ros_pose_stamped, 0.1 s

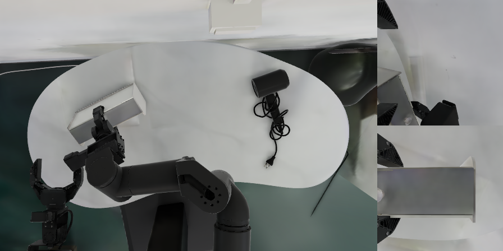R 459 96 112, 30 18 -94, 89 31 35, 70. L 374 235 207, 96 -12 -25, -13 -99 -4, 108. Camera 570 -206 1166, -16 3 -99, -12 -99 -1
right_pose: {position: {x: 0.4593, y: 0.0961, z: 0.1120}, orientation: {x: 0.565, y: 0.805, z: 0.163, w: 0.073}}
right_gripper: {position: 0.0698}
left_pose: {position: {x: 0.3744, y: 0.2353, z: 0.2070}, orientation: {x: 0.788, y: -0.065, z: 0.611, w: 0.025}}
left_gripper: {position: 0.1080}

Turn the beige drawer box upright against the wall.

right_pose: {position: {x: 0.4537, y: 0.0953, z: 0.1051}, orientation: {x: 0.566, y: 0.807, z: 0.156, w: 0.067}}
right_gripper: {position: 0.0286}
